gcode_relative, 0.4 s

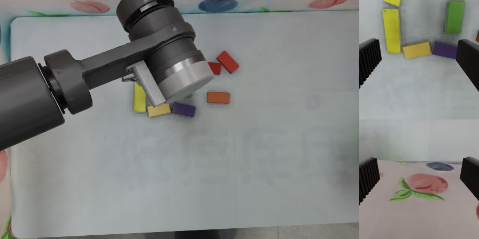R 468 -395 329, 3 -3 -100, 100 1 3, 75. L 529 109 147, -2 1 -100, -3 -100 -1, 72. Camera 411 87 737, 5 -3 -100, -4 -100 3

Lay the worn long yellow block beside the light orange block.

T2 G91 G1 X-0.7 Y-1.6 Z0.4 A-0.1 B0.0 C-0.1 S74.8
